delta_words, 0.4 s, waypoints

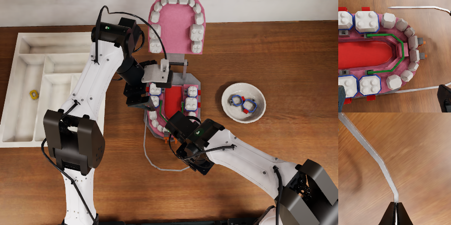R 83 837 168, -1 100 -1, 77 0 -64, 3. L -38 737 342, 48 86 -19, -13 -14 -98, 92. Camera 906, 1 93 36, 100 -1 0

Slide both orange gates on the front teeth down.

R left 3 down 5 away 9 tipright 1 close 3 L right 0 open 1
